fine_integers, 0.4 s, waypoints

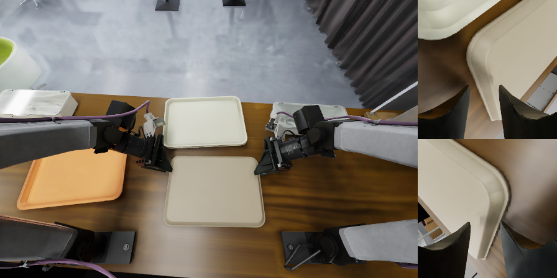R 211 -167 27, -1 70 -71, 15 -70 -70, 36. L 221 138 28, -1 -71 -71, -19 -69 70, 35. Camera 56 2 552, 46 0 -89, 0 -100 0
21051,-16747,2739,-23540,-1758,-623,3612,22090,13790,2819,23446,-2271,780,3465

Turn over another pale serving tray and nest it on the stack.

21122,-15498,2141,-23582,-1826,-591,3642,21862,12628,2392,23492,-2037,628,3590
